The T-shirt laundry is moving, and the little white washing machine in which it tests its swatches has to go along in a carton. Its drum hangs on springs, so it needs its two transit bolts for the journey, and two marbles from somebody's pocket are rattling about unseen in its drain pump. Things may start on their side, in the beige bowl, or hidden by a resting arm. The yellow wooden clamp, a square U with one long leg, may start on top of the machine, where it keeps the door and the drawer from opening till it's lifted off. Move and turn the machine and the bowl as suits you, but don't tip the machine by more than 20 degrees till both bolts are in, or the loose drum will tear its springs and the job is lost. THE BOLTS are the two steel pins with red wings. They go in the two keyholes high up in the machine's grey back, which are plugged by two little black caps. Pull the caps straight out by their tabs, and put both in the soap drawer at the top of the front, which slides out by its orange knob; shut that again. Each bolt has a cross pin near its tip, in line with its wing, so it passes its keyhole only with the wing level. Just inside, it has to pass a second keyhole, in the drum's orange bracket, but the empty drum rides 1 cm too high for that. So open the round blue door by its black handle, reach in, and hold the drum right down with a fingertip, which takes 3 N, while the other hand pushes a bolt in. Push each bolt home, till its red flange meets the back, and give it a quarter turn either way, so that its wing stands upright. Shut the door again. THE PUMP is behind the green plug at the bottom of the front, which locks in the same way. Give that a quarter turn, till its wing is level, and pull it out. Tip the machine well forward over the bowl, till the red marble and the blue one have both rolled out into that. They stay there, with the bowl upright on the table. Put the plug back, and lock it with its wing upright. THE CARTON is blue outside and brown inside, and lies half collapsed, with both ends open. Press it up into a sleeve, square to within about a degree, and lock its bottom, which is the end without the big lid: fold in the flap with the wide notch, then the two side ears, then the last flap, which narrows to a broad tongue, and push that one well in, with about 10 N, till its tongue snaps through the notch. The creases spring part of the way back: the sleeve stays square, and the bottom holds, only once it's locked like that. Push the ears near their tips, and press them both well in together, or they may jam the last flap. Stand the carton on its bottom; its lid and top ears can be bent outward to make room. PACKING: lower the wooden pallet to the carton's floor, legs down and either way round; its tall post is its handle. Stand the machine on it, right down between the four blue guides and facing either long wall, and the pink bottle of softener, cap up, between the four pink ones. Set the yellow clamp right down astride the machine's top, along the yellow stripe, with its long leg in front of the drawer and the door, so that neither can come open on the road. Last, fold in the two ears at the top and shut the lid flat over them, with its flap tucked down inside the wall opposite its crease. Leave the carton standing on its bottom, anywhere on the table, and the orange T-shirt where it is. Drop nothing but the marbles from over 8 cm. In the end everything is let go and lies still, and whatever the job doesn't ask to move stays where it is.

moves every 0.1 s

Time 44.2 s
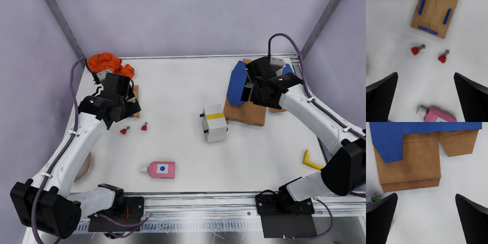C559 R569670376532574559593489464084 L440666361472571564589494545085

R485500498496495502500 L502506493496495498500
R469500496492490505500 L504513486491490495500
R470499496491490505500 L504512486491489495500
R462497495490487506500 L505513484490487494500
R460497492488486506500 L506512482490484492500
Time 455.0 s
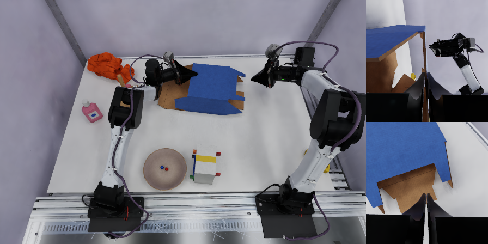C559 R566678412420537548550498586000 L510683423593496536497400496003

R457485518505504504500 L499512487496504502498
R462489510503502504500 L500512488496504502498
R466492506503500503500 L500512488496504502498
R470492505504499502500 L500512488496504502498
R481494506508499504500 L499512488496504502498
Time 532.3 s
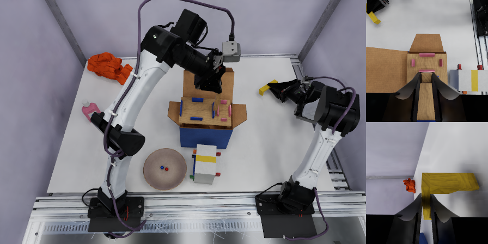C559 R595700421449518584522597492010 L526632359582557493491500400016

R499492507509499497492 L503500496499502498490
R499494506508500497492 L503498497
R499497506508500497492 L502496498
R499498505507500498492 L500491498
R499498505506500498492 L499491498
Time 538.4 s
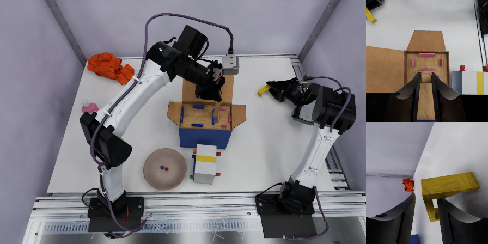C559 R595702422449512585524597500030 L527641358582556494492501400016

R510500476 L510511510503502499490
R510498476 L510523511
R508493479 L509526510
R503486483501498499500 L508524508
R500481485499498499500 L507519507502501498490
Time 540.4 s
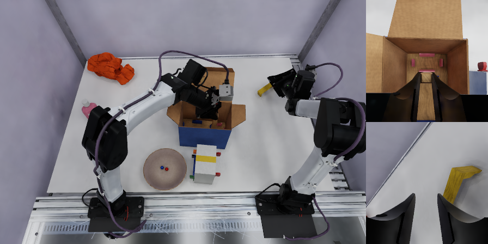C559 R593688418502539592566569469031 L528672359581559492491499400016

R506502495486522477500 L503507503
R508495497486522477509 L502510502500501498490
R509493496486522477509 L501511501
R509496495484522477512 L502508501
R509501492482523478506 L502507500
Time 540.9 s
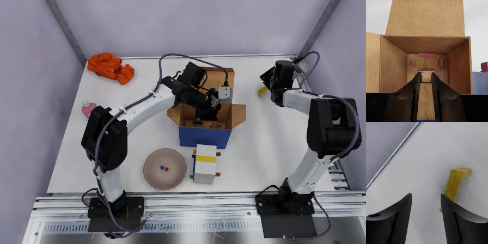C559 R590685421531545584570548448043 L528675359581558493490501400016

R510510490479523479500 L502507500
R510519486476523480500 L502507501
R510522483475523481500 L501507501
R510521481475523482500 L501507501
R511516479480518486500 L501507500
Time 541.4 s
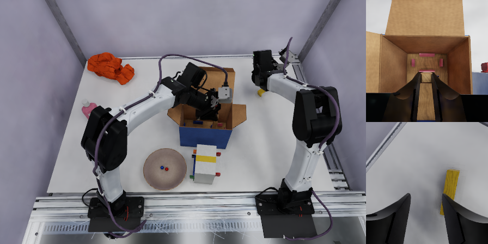C559 R588688424556552565564523427044 L528675359582557492490501400016

R512516477483516488500 L502507499
R513516476484514489500 L501506499
R511514481485514489500 L500506499
R507513484486512490500 L500506500
R506511482487510491500 L500506500
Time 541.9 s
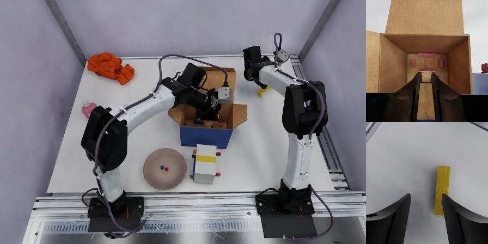C559 R589693423567554551556508417044 L529675359582557492490501401016

R508507480490508492500 L500506499
R509503481492506493500 L500505499
R508500483494504494500 L500505499
R507499486495503495500 L499505500
R506498488496503495500 L499505500
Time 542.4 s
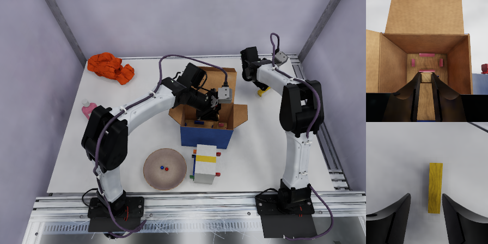C559 R590694420570555545552502415044 L529675359582556492489501401016

R505498489497503495500 L499505500
R503498492498502497500 L499505500
R501498496 L499504500
R501499498 L498504500
L499504500
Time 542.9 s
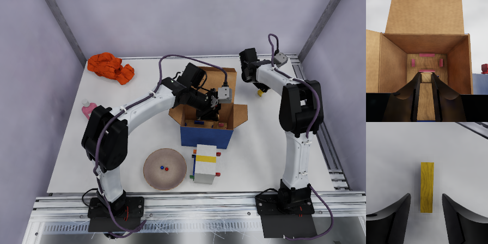C559 R591694418573554542551498414044 L529675359583556491489501401016

L498504500
L498504500
L498504501
L498504500
L499504500
L498504500
L498504500
L498504501
L498504500499499503514
L498504500
L498504500
L499495501501499500493
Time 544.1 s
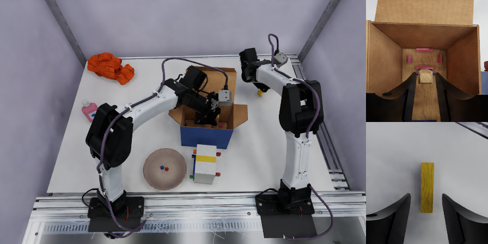C559 R591694418573554542551498414044 L528681359579560489490496401028

L501483501504499497491
L503480502504500496493
L502481502504500496500
L503481501504500496500
L503482501504500496500
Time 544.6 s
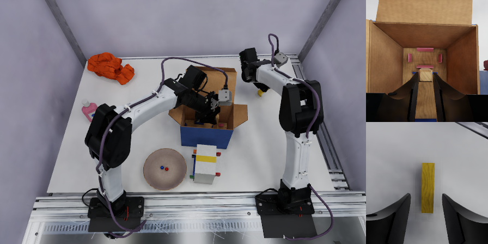C559 R591694418573553542551499414044 L528679359580559491490497401021

L503486502503500497507
L503494502501500498507
L502500502500500499506
L502502501
L502502501
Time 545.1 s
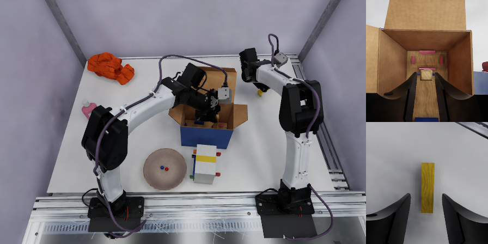C559 R591694418573553542551499414044 L528676359581558492490501400027

L501503500
L501502500
L500501500
L498498497497500502500
L495495495496500503500
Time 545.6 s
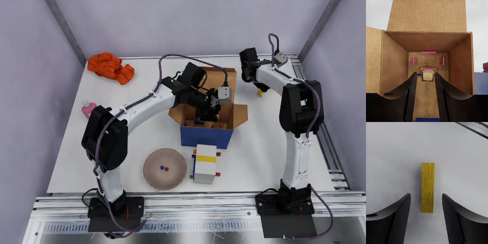C559 R591694418573554542551499414044 L529674360582557493490502400027

L493492493495500504500
L490492491494500505500
L489487490493500505500
L489482490494500505500
L493475494496500503500
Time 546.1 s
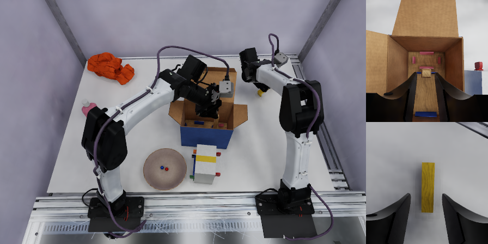C559 R591694418573554542551499414044 L528667359581558492490499400027

L497472497498500501500
L497479499498498501500
L497489499497495501500
L494501493496489502500
L493504487497482503500
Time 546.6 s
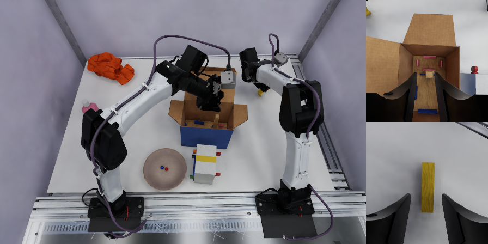C559 R591694418573554542551499414044 L528659359582557496494500400027

L491503481498476503500
L491497480500472501500
L491493483501469500500
L489496486501467500500
L489500487500466501500
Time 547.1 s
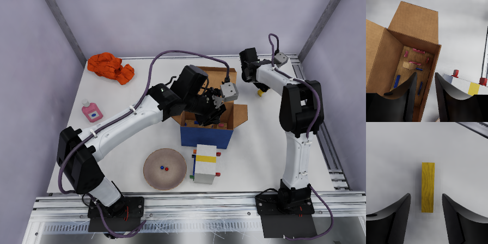C559 R591694418573554542551499414044 L527658347579559517521500402027

L488504486500465501500
L486505486499464501500
L484505486500463501500
L483503486500462500500
L482504486500462500500
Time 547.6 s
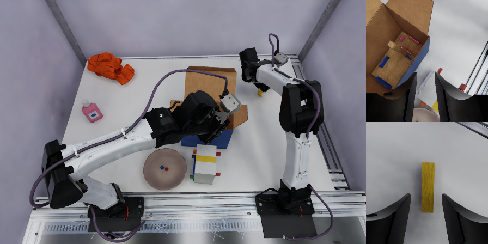C559 R591694418573554542551499414044 L525657335569560540551499414027

L480506486500462501532
L477508486500461502532
L474512486499461503540
L472513486500461503527
L472512488501461503521
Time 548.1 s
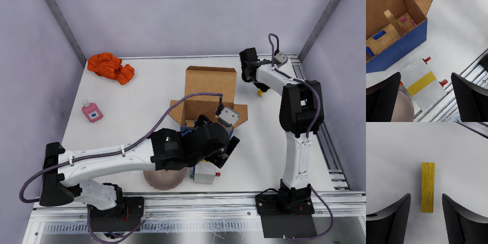C559 R591694418573554542551499414044 L523658324553561560577497436079

L474512489502461503507
L477518491502461503500
L476525492503462505500
L476523499504469505500
L477521504505475505500
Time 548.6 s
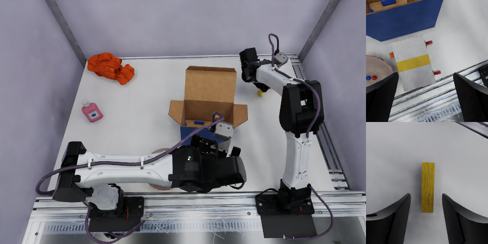C559 R591694418573554542551499414044 L521664315530564571594495465083

L479517509506480504500
L483516509506483504500
L486516509506486505500
L487515508506488506500
L488513507507490506500
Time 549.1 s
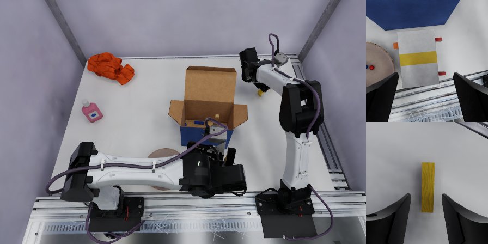C559 R591694418573554542551499414044 L519669315519565574598494480083

L488511507507491505500
L488510508507492505500
L488510508507492506500
L488509509508494507500
L488508509508495508500
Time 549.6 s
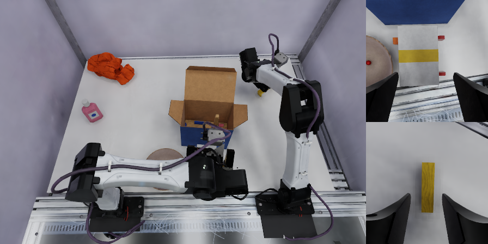C559 R591694418573554542551499414044 L519672314515565574599493486083

L488504510508496507500
L488502510508497507500
L488502511508497507500
L488502510508498508500
L489502509507498507500
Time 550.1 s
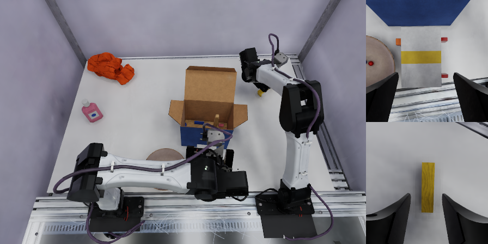C559 R591694418573554542551499414044 L518673315512563577599496488083

L491502507505499506500
L494501505503499503500
L497500503
L498501501
L499502500
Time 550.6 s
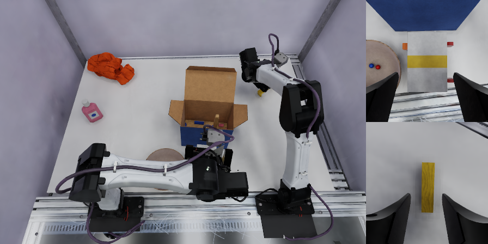C559 R591694418573554542551499414044 L516672317509560579599500489083

L500502500
L499502500
L500502499
L500502499
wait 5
L508507501499501497500
L514512503499501495500
